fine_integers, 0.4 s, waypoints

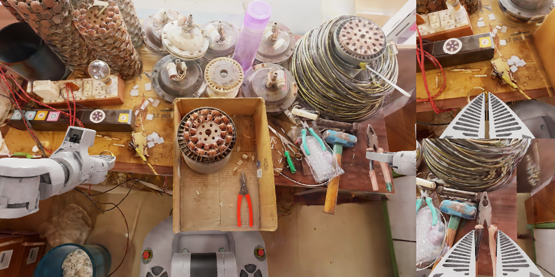R 608 -529 73, 32 0 -95, -1 -100 -1, 44. L 607 272 74, 33 -7 -94, -21 -98 0, 4. Camera 442 -5 792, 30 -2 -95, -2 -100 1
60801,-52915,7322,-30945,195,-5116,4363,60723,27220,7350,30431,-3180,5335,428

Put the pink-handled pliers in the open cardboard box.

60792,-53089,8121,-30960,122,-5206,0,61018,27212,8549,30422,-3204,5501,0
